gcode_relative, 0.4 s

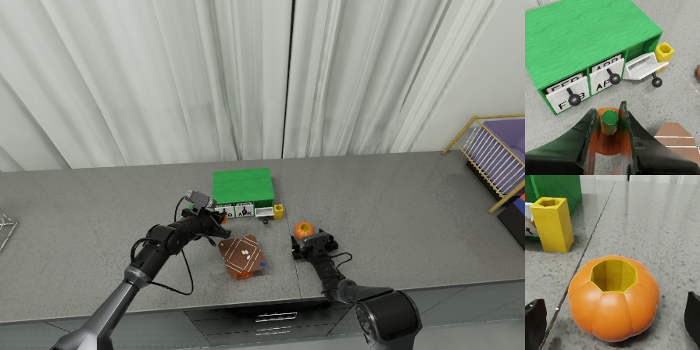R 390 -212 30, 94 18 -30, 19 -98 0, 95. L 385 72 190, 66 -44 -60, -55 -84 2, 11. Camera -50 -27 854, 66 -4 -75, -7 -100 0

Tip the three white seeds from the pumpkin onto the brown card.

T1 G91 G1 X-19.6 Y-7.4 Z27.8 A0.0 B0.3 C-0.9 S96.4
T2 G91 G1 X3.6 Y-43.7 Z-16.4 A0.1 B0.3 C-2.7 S0.0
